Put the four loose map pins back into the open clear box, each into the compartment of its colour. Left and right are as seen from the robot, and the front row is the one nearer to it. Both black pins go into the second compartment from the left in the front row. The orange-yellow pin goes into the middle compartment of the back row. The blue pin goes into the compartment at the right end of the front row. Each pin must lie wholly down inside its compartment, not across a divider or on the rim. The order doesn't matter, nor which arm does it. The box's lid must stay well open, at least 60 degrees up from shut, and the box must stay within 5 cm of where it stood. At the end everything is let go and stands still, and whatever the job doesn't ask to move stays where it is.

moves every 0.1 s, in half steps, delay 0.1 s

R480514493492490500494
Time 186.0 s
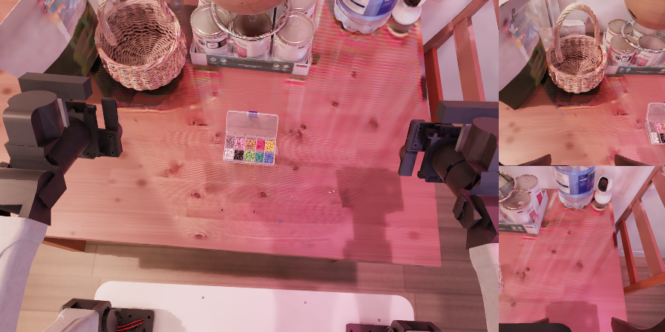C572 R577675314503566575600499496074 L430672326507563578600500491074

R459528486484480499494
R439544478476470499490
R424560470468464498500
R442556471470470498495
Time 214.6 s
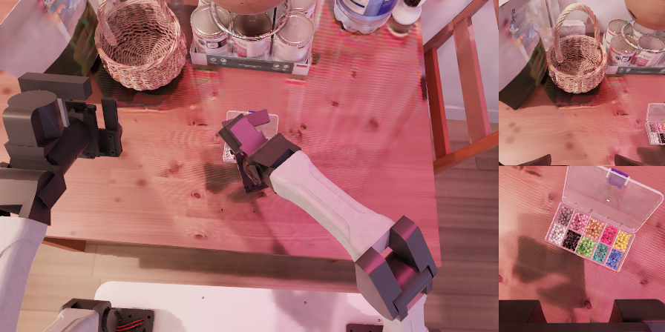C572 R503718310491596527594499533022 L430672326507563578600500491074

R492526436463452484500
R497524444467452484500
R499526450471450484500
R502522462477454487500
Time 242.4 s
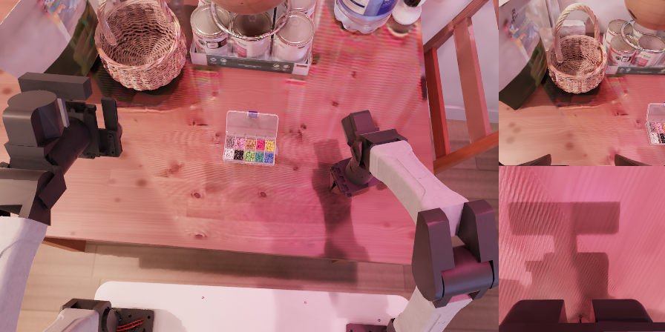C572 R548733311506600500532499405002 L430671326507563578600500491074

R500506496
R484468509500498504499
R467430520504496506499
R446416533507494512499
R429412546513492515499
R416422543511492517499
R433444524505494514499
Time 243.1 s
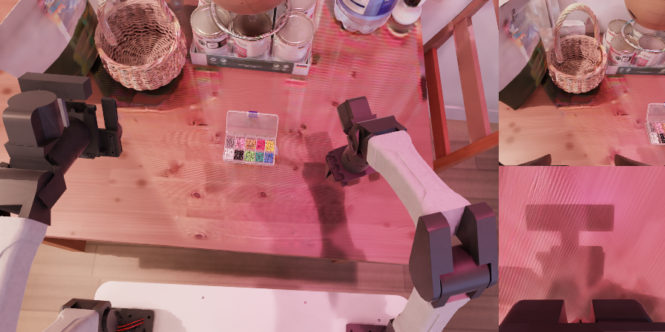C572 R542725317502600505534504406002 L430671326507563578600500491074

R433456524501496514499
R430460528501496516499
R418456539503494518499
R432458528505496516499
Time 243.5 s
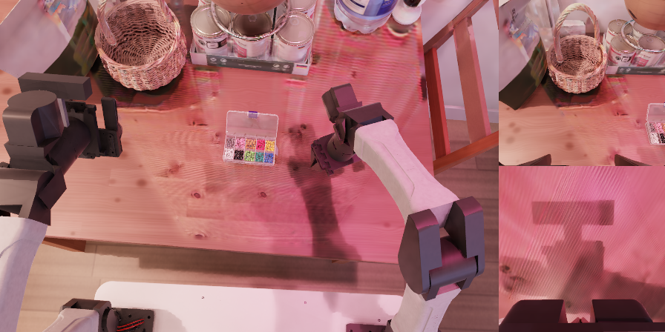C572 R533721323497600507536508407002 L430671326507563578600500491074

R430458528505496516499
R426460528505496518499
R412460543507494520499
R430466530505496516499
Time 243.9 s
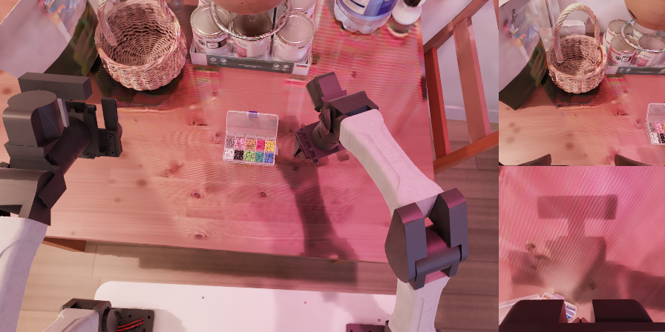C572 R523718329491599510537513408002 L430671326507563578600500491074

R428466528505496516499
R426466528503496518499
R412466539505494520499
R431468526505494516499
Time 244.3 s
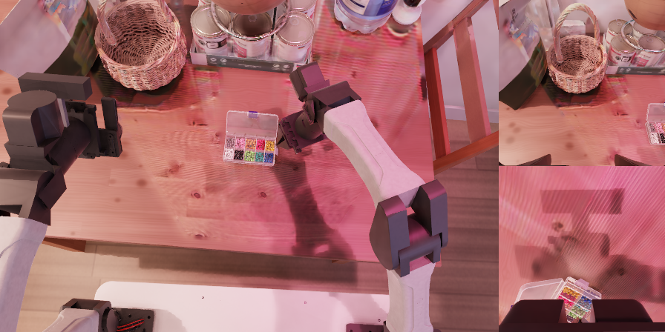C572 R513717335484598513538518409002 L430671326507563578600500491074

R433474520503492518499
R435478518503492518499
R445480521505492516499
R460496506501494510499
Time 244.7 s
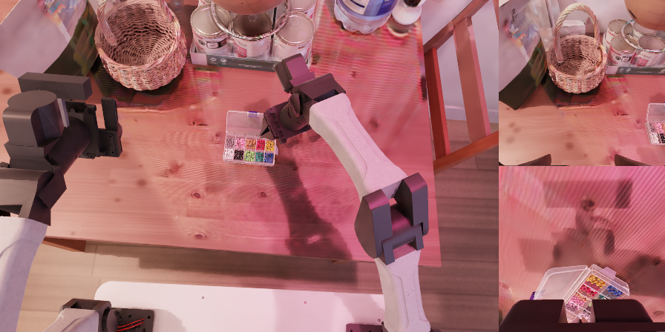C572 R505717340478596514539522411002 L430671326507563578600500491074

R474506496498496506499
R480510497498496506499
R482512499498498506499
R484514497
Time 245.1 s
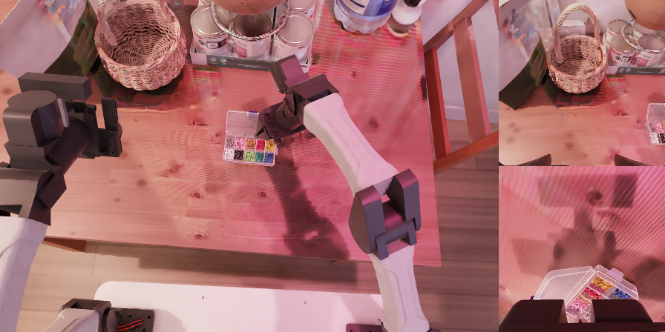C572 R503721341476596513540522411002 L430671326507563578600500491074

R486514495496498504499
R486504495
R486496497
R486488499
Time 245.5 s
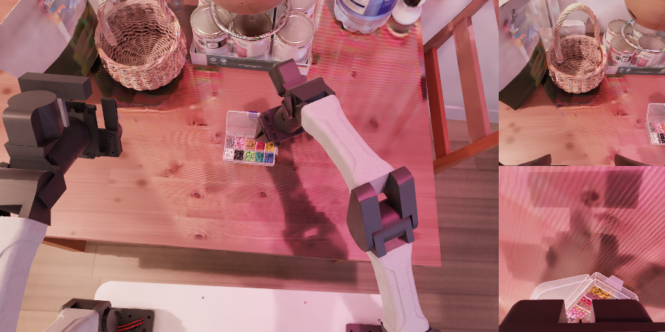C572 R503725340476597511540520410002 L430671326507563578600500491074

R486486499
R486486499
R486486497
R486492497
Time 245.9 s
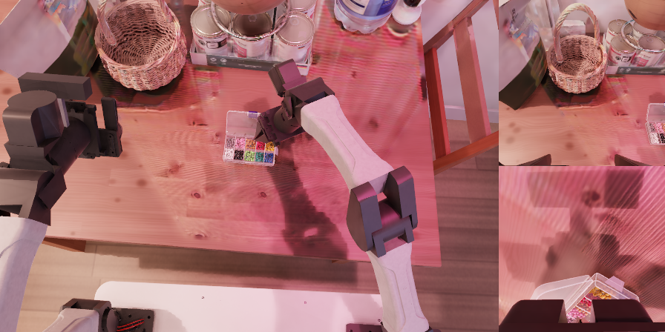C572 R502725341476597511540520410002 L430671326507563578600500491074

R488498497
R488506497
R490506495
R490502497
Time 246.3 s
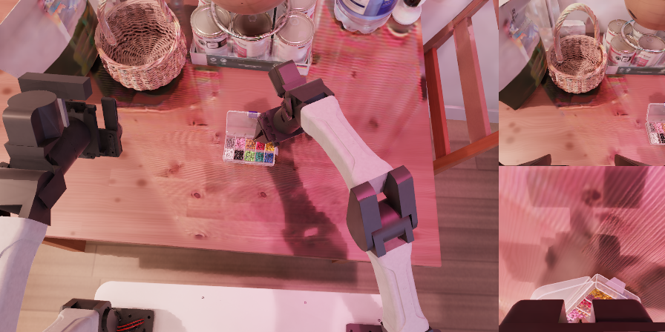C572 R502726340476596511540520410002 L430671326507563578600500491074

R488496499
R488492499
R490492499
R490492497
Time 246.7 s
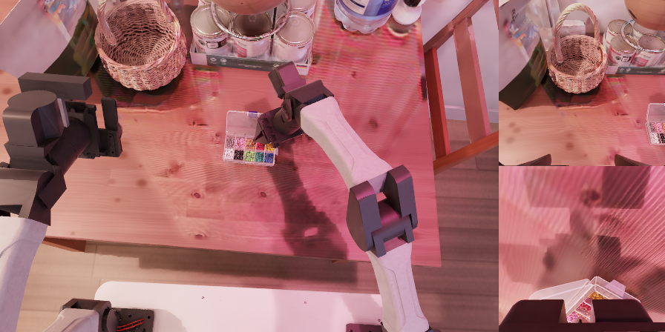C572 R502726340475596511540520410002 L430671326507563578600500491074

R490494497
R492494498
R494494500
R498494502
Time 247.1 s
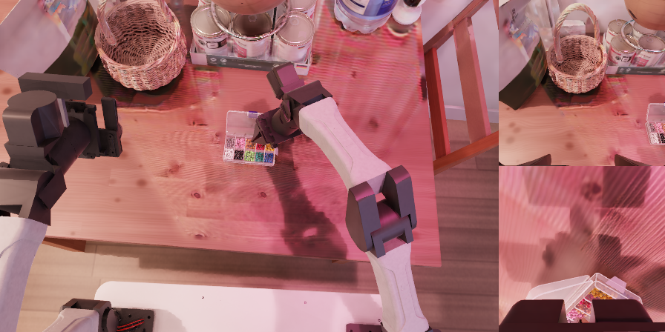C572 R501726340474596510540520411002 L430671326507563578600500491074

R500494502
R500496504
R500496504
R500496502
R500496502
R500496504
R500496502
R500496502
hold
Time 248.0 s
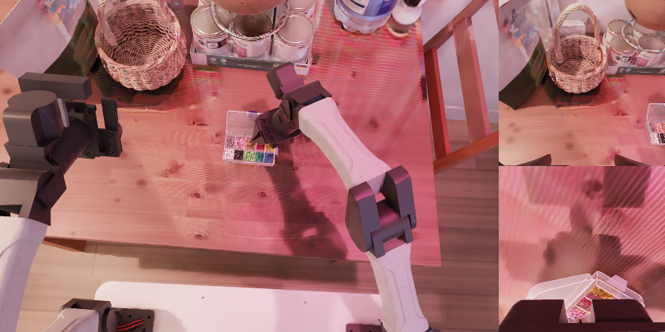C572 R501726340474596511540521411002 L430671326507563578600500491074

hold
R502498502502500500514
R502498502502500500509
R502498502502500500508
R502498500500500498495
R502498500500500498505
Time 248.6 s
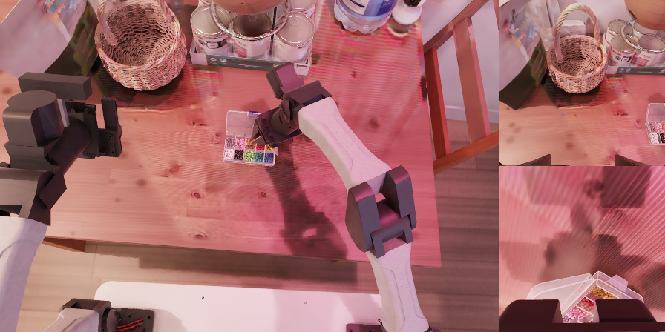C572 R500726340474596511540521411008 L430671326507563578600500491074

hold
hold
hold
R500472502504500500500
R498446502506500502500
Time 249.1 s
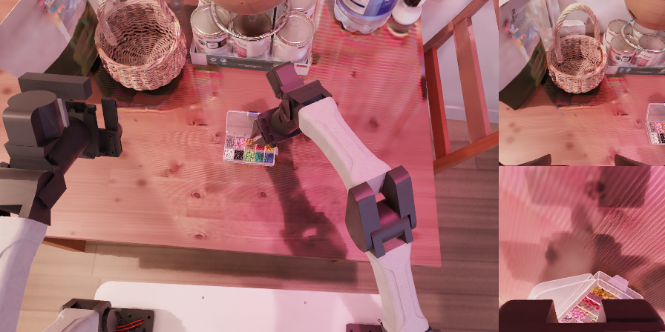C572 R501726340474596511540521411011 L430671326507563578600500491074

R500442500506484500500
R502444496506470496500
R509454485508456492500
R518490469501448484500
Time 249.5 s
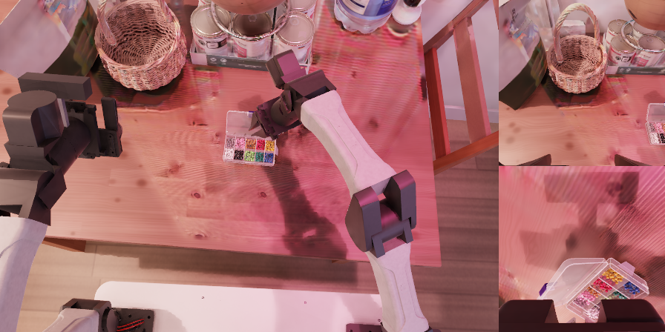C572 R500715343473595516546528415011 L430671326507563578600500491074

R531524446492446474500
R537534440492444468500
R538526436496444466506
R537512440502444468506
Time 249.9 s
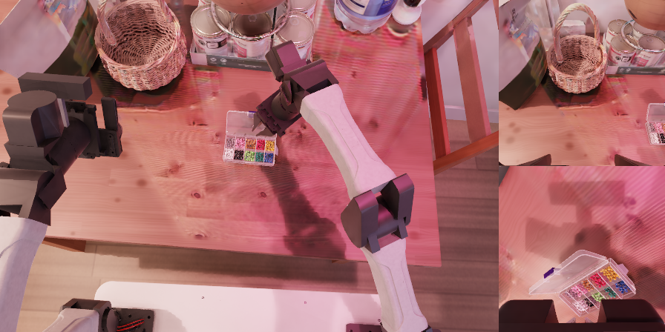C572 R503713339478597513566524429012 L430671326507563578600500491074

R537504444508444469506
R541494444514446471500
R543480445521446475505
R538466460529446478500
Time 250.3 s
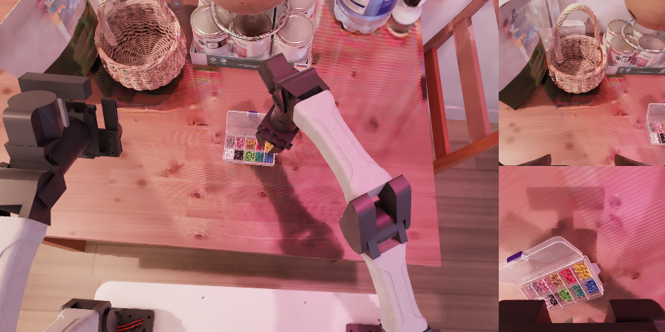C572 R508717329490599507585512449018 L430671326507563578600500491074

R532462472535446484505
R531468476537446484500
R531476474535448484505
R531480476535448486500
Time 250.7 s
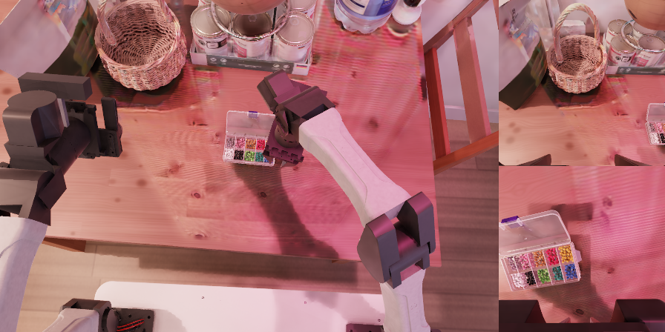C572 R514713320497599516596507473024 L430671326507563578600500491074

R527480480535448488505
R523480485533452490500
R516480495530460494500
R510482499528464496500
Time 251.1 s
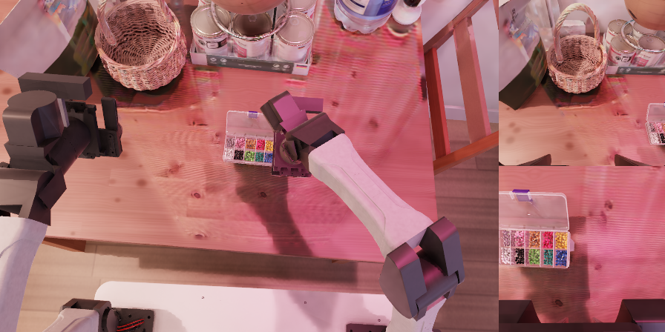C572 R519711314498596528600503497028 L430671326507563578600500491074

R510486499524466499500
R510488495522466499500
R506488494518470499500
R504486494518466499500
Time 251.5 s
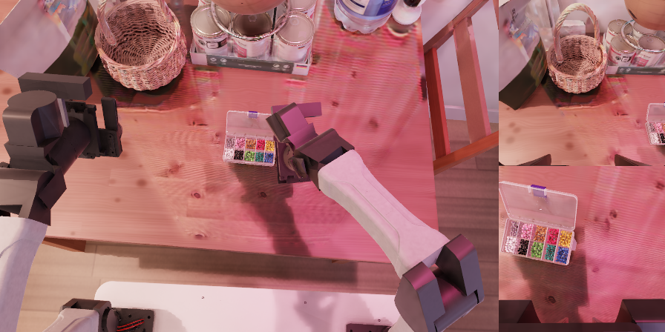C572 R521710313495593536599501512028 L430671326507563578600500491074

R502484494518460499500
R504488492516464501500
R500488494512468501500
R496488496510468503500
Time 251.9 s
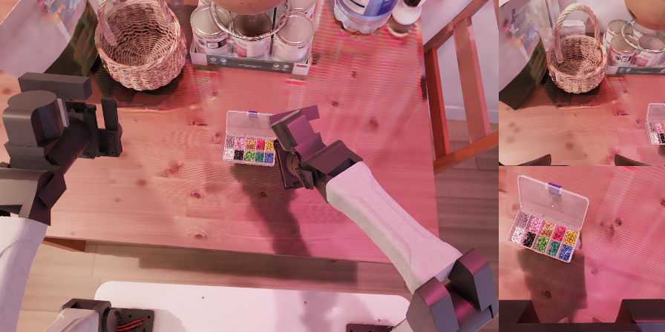C572 R523709312490591540597499526028 L430671326507563578600500491074

R494492498508476504500
R496494496506484504500
R498496496504490504500
R498496494502492504500
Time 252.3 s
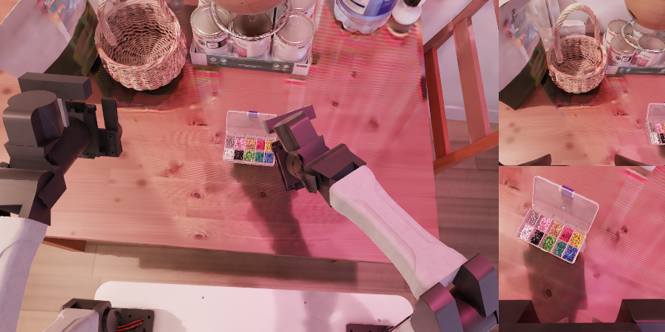C572 R522708313486590542594498535028 L430671326507563578600500491074

R500496494502494502500
R500496492502494502500
R500496494
R500498496
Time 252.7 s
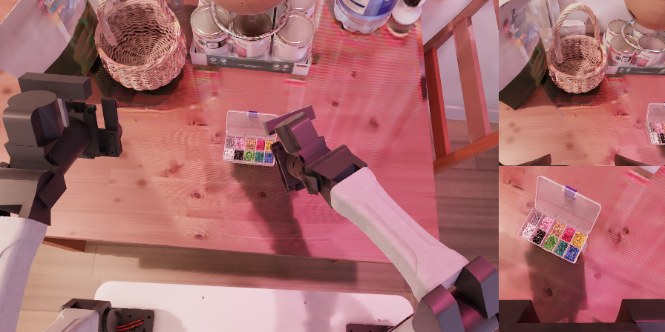C572 R522708312485589542593498537028 L430671326507563578600500491074

hold
hold
hold
hold
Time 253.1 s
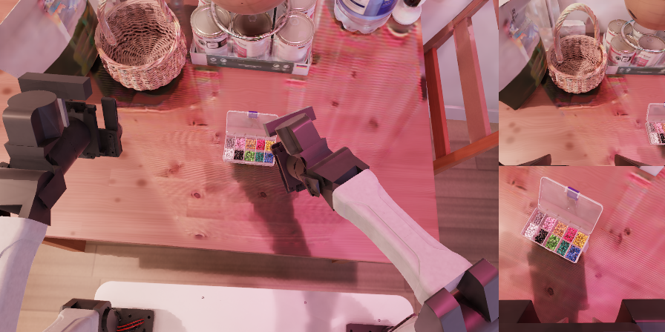C572 R522708312484589543593499538028 L430671326507563578600500491074

hold
hold
hold
hold
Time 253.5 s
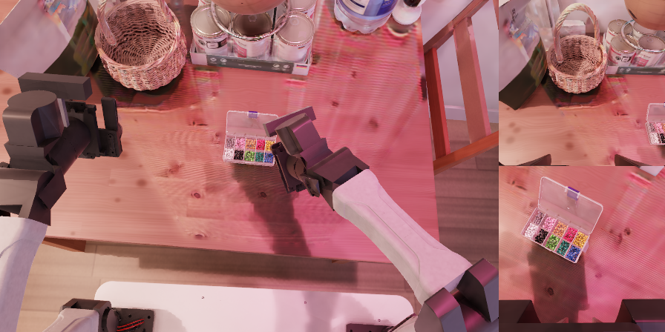C572 R522708312484589543593499538028 L430671326507563578600500491074

hold
hold
hold
hold
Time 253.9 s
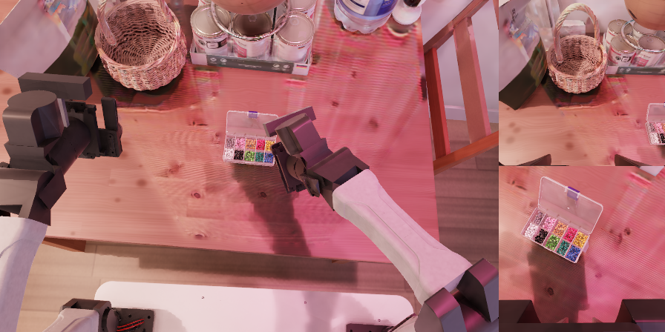C572 R522708312484589543593499538028 L430671326507563578600500491074

hold
hold
hold
hold
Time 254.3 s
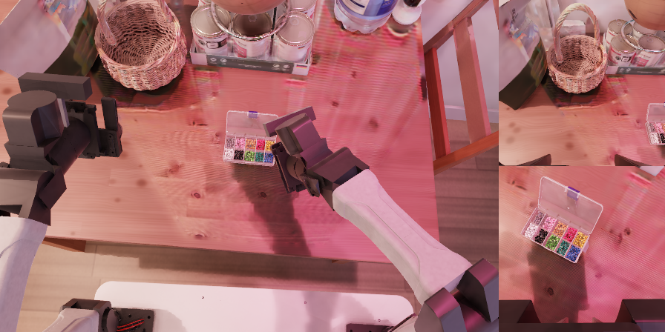C572 R522708312484589543593499538028 L430671326507563578600500491074

done
